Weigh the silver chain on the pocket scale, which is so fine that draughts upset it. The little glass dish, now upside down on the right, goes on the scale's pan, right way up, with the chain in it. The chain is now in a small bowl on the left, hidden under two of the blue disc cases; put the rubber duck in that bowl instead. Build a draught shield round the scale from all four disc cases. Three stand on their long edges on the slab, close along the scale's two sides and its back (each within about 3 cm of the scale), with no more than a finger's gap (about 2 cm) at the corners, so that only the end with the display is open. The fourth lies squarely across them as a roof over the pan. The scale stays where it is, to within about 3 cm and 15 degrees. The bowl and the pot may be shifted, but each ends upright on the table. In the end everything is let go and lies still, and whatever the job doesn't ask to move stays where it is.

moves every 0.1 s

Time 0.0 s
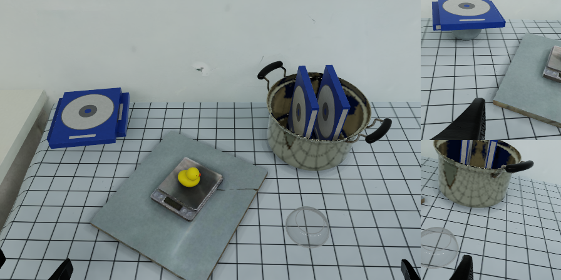C549 R572607293497530595598483508100 L436612295519533593598491483100

R499501502497500501500 L502500502498502501500
R499503503495499501500 L504499503496503502500
R496506508489499502500 L510498509492507505500
R494505512485499504500 L514493515491510507500
R492505518482499504500 L519492522489513510500
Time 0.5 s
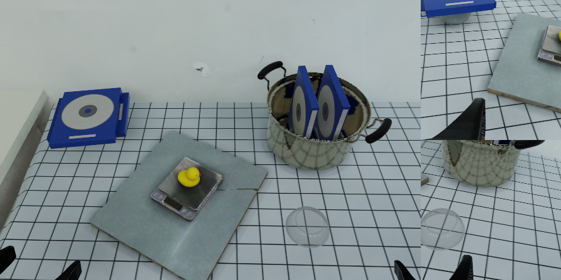C549 R572611295496545589598487511100 L439614297524545586597495476100

R490505521480498505500 L521492527489514511500
R487508524479499505500 L524495532488515512492
R485510526479500505500 L526498535488515512492
R484512527479501505500 L528500537488515511491
R484513528480501503500 L529502538488515510495
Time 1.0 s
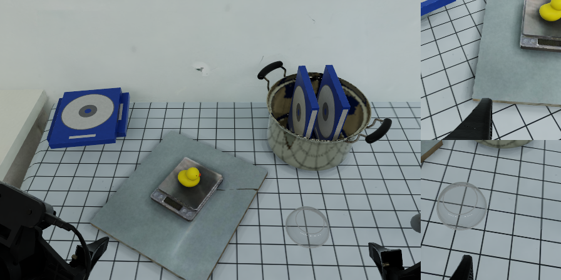C549 R566617304490571570599499515100 L449614309530566569590505457090

R488509522486501502500 L522502529491511507500
R486511521486501501500 L522505527491511507494
R484514521484502501500 L524510527489512508494
R486514519485502500500 L522508525490511507500
R484516520485502500500 L523510526490512507494
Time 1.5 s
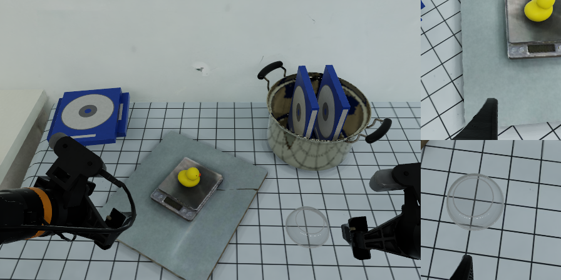C549 R561623312489585552599505513100 L457616321531578554581508442082

R482519521483503499500 L524511528490513508495
R483517519485502499500 L522511525491512507500
R481518520484503499500 L523513526491512507494
R479521521483504498500 L524514528490514508494
R479520520484504499500 L522514526490513507500
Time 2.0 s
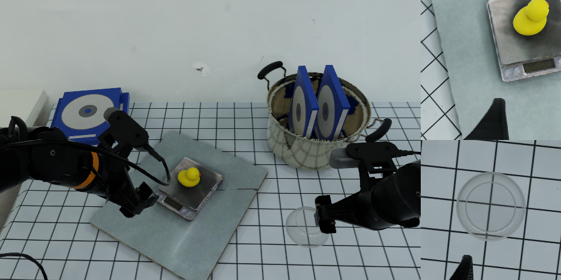C549 R554630320492594534599505509100 L465621331531586541571508430073

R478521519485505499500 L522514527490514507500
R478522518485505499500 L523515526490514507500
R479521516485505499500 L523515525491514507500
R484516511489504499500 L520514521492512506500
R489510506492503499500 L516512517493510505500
